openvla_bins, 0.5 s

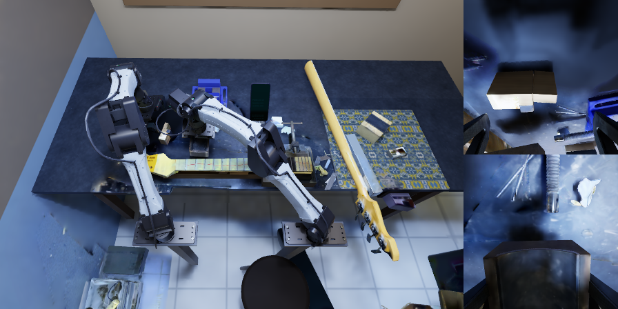R -120 -75 949, -5 26 97, 100 4 4, 69. L -282 -132 972, 28 46 84, 20 -89 42, 94. Camera 873, 1 -49 -87

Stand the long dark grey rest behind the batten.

127 128 130 128 128 128 132 128 128 128 127 129 128 246
